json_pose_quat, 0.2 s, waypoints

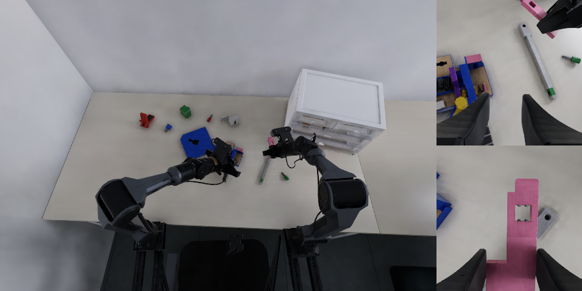R 347 -206 96, 34 27 -90, 29 -94 -18, 41. L 270 -22 160, 45 -56 -69, -65 -74 18, 27. Camera -93 13 992, 46 2 -89, 3 -100 -1
{"right": {"position": [0.347, -0.206, 0.096], "rotation": [0.116, -0.966, -0.128, -0.192], "gripper": 0.041}, "left": {"position": [0.270, -0.022, 0.160], "rotation": [0.214, 0.873, -0.292, 0.327], "gripper": 0.027}}

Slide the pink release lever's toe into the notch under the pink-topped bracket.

{"right": {"position": [0.357, -0.169, 0.118], "rotation": [0.159, -0.961, -0.095, -0.206], "gripper": 0.030}, "left": {"position": [0.277, -0.010, 0.177], "rotation": [0.235, 0.872, -0.235, 0.358]}}
